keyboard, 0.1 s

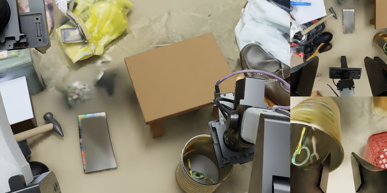R 199 835 284, 0 98 21, 98 -4 18, 39. L -209 486 350, -4 88 47, 99 -2 13, 87. Camera 996, 0 88 48, 100 0 0

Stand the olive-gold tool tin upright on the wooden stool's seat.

R> f4 x1
